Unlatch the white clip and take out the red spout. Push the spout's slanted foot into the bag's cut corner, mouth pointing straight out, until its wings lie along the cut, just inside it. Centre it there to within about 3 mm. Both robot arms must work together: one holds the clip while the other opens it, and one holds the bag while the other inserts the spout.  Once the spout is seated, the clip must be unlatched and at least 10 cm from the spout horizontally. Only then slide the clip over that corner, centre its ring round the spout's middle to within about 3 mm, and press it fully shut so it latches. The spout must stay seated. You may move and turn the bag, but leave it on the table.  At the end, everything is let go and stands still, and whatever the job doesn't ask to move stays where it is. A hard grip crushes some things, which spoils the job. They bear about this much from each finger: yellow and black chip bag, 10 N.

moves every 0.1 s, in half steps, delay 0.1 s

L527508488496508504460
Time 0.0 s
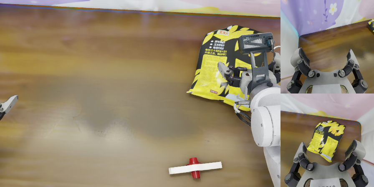C573 R564729343493560579600499509127e593736234 L416722325531530590595499467126e394732196

L555514477492516508460
L570518470493520510460
L549512479494514506460
L549514477494514506460
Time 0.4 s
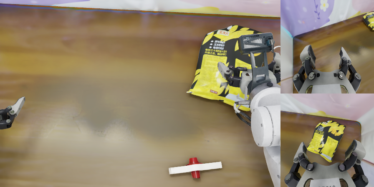C573 R564729343493560579600499509127e593736234 L427725321538536585591503458070e392731195

L559516473492516508465
L570520468493520510481
L547512479494512508493
L547512479494514508500
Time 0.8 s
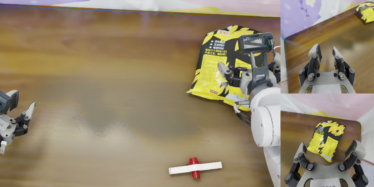C573 R564729343493560579600499509127e593736234 L436728317544542579586505449035e391730196

L559512477494516508500
L570516470493520510500
L549510479494514506500
L547510481496514506500
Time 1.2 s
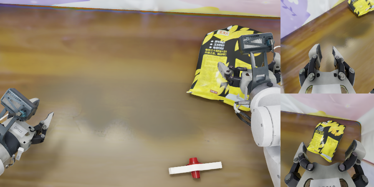C573 R564729343493560579600499509127e593736234 L448731311550549571579508439035e389729199

L559514475494516508500
L570516470493518510500
L547510479494514506500
L547510479494514506500
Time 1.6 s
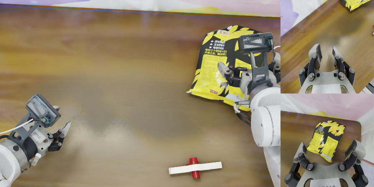C573 R564729343493560579600499509127e593736234 L459734307554555564572509431035e388729204

L557514475492516508500
L570514470492520508500
L549508481496514506500
L549510481496514506500
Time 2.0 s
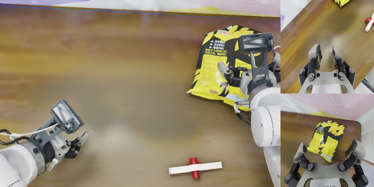C573 R564729343493560579600499509127e593736234 L470737302558561555563510423035e390730211

L559514475494516508500
L568516470492518508500
L547510481494512506500
L547510481494514506500e505494548
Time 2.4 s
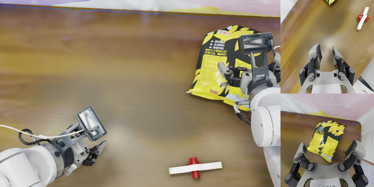C573 R564729343493560579600499509127e593736234 L480740297559566546554510416035e393732220

L557514477492516508500e507492560
L566518470493520510500
L549512479496514506500
L549512479494514506500
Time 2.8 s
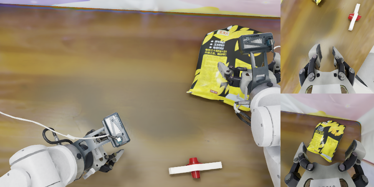C573 R564729343493560579600499509127e593736234 L491742292560571537544509411035e396731230

L557516475493516510500e520486563
L570514470493520510500e522480575
L543512482496514508500
L545512479494514506500
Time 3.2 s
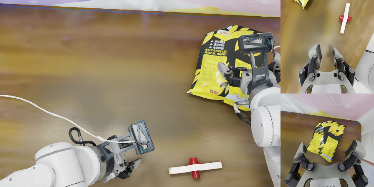C573 R564729343493560579600499509127e593736234 L501745288559576528535507407035e401730239

L555516475492516508500e533482556
L567516472492518508500e536474566
L543512484496512508500
L537510484496510506500
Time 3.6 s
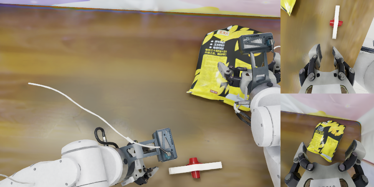C573 R564729343493560579600499509127e593736234 L512748283557581517524504403035e407727250

L535510484496510506500e520476541
L533510484496510504500e515466545
L524508493498508506500
L520508493498506506500
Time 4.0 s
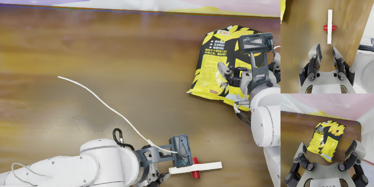C573 R564729343493560579600499509127e593736234 L518750280555583512518502402035e411723256

L518504493498506502500e508472530
L514506493e500466532
L508506500500502504500
L512506493498504504500
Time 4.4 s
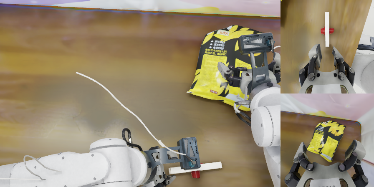C573 R564729343493560579600499509127e593736234 L521751279554584509515501401035e413719261

L514504495498504504500
L510504495e501470524
L504502498e495470520
L496502504
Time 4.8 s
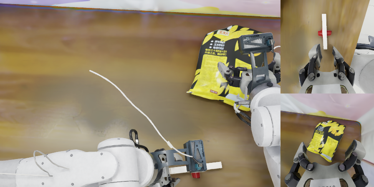C573 R564729343493560579600499509127e593736234 L523751278553585507513500401035e415716263

hold
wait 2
L504520504
L506534506
L506540504
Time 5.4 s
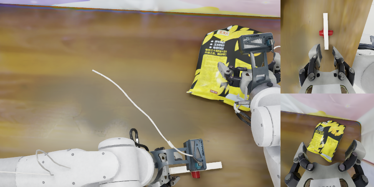C573 R564729343493560579600499509127e593736234 L523753279553585508513501401035e414715264

L506532502e500496504
L504520500e498490506
L504514502
L506514502
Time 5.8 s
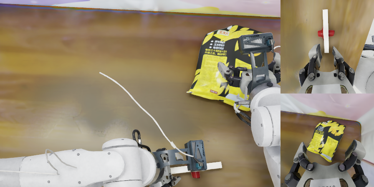C573 R564729343493560579600499509127e593736234 L525759279553585507513500401035e415715264

L508514500
L508514500
L510514499
L508514500
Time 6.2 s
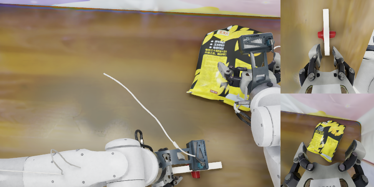C573 R564729343493560579600499509127e593736234 L526761280552585508513501401035e416716264

L506508498
L502504498
hold
hold
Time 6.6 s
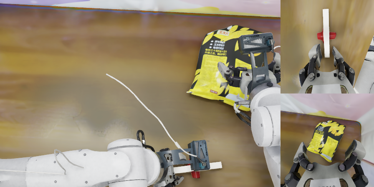C573 R564729343493560579600499509127e593736234 L527762280552585508513501401035e416716264

hold
L500500498500500500465
L500500498500500500465
L500500498500500500478
L500500500500500500485
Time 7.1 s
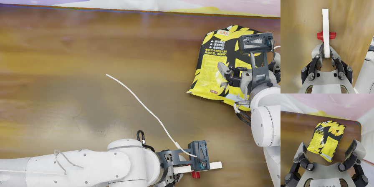C573 R564729343493560579600499509127e593736233 L527762280552585508513501401016e416716264

L500500500500500500485
L500500500500500500485
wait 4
R485506491500490500460 L478482509500502500490
R469510482502480502460 L457464520500506500490
R465512478502476502460 L446454533
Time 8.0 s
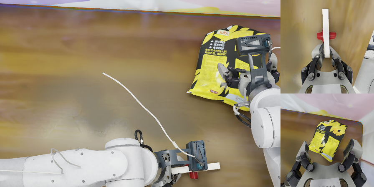C573 R561730341487560579599500517097e594736232 L523760280552585505511500401016e413715264

R467512476502476502460e530490472 L442470537502504498490
R469510478502476502460e535486474 L436490538502506498490
R471514478502476500460 L432500540500506500490
R479510485502486500475 L457498524
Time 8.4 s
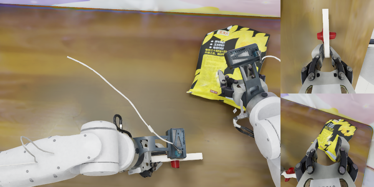C573 R553733337472559576594501534043e598735227 L510757287553585503506500400016e403710262

R479508485502486500488 L458498528502502500490
R471508482502480502500e517492485 L446498529502506500490
R467510478502476502500e519490485 L430502538500504500490
R481510485500484500500 L456500529
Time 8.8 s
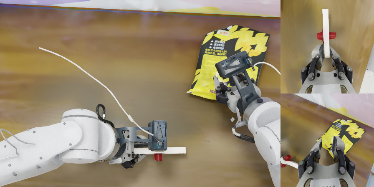C573 R548734333462558572589501546031e600735225 L500757292553585501502500400016e396707259

R479510485500484502500 L456500529500502500490
R471510482502480502500 L446498529500506500490
R469512478502478502500 L430500540502504500490
R479508485500486502500 L456498529
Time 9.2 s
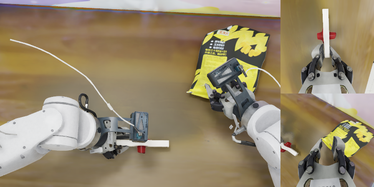C573 R543736330453557567583502556031e601735223 L491757296553585500499500400016e391704257

R479510487500486502500 L455500527500502500490
R471512482502480502500 L446500529500506500490
R467514478502476502500 L430502542500504502490
R479510485500484500500 L456498529
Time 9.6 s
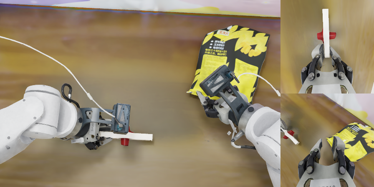C573 R538738326444556561574502567031e601735222 L481758302553585498495500400016e386701254

R479510487500486500500 L456498529500502500490
R471510482502480502500 L446498529500506498490
R465512478502476502500 L430500540502504500490
R477508485500486502500 L454500529
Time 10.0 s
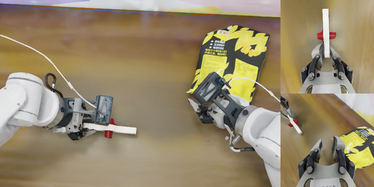C573 R532740322434555552563502578031e601735222 L469758308553585495491500400016e384699253

R469510480500480502500 L481498515
R452514471502468504500 L498496504
R444518467502462504500
R446518467502462504500 Le496482506
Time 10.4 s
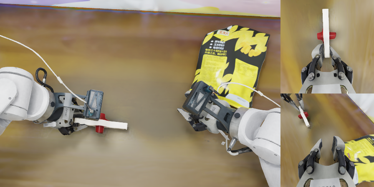C573 R525742317426554540549502587031e600735224 L466758309553585496491500400016e383698252

R446516465502464504500 Le496478506
R446518465502464504500 L496500502
R440520467502464504500
R442522473500468502500
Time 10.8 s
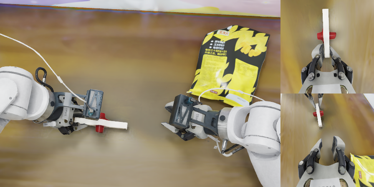C573 R512747309416551518521500598031e597736229 L466758310553585496491501400016e382696253

R457518480500478502500e493490526
R465518492500490500500e497492518 Le498480506
R468520500 Le498478508
R466516500
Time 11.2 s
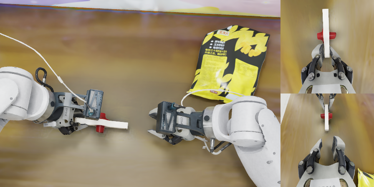C573 R505750307414551509511500599031e594735233 L466758310553585496491501400016e382695253

R474512499
R478510499500498502500e501494510
R482508499e507488512
R488510501
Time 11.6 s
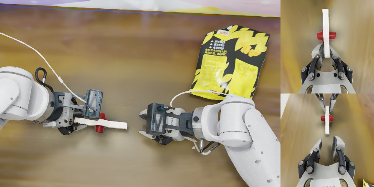C573 R500752307414550509510500599031e592736234 L466758309553585496491501400016e382694254

R488508501 Le498480506
R486506501 Le498478508
R486506499e505488512
R490504499e513484511
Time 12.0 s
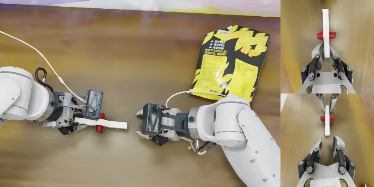C573 R497754307414550509510500600031e592736235 L466758310553585496491501400016e382691254

R498504500
hold
hold
hold
